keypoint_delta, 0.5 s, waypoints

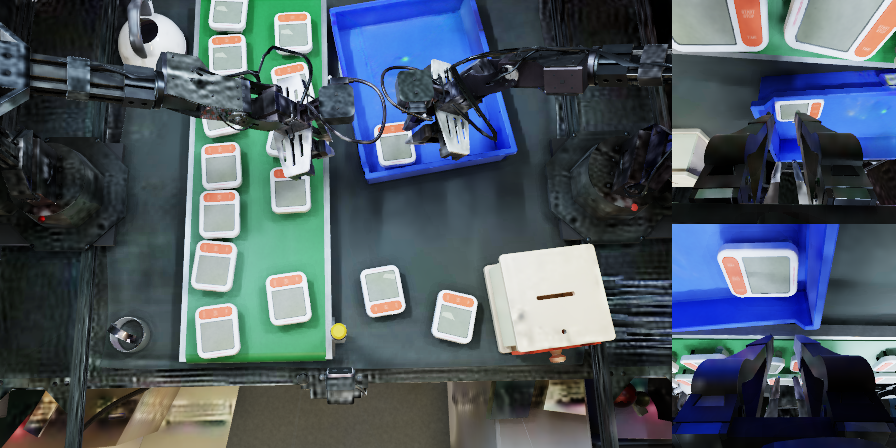R 123 867 368, -57 81 -9, 11 -4 -99, 15. L -10 871 350, 54 84 6, -11 0 99, 15. Camera 989, 0 97 24, 100 0 0

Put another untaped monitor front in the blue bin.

R399515433485489506483492515 L374508448499503490495503499
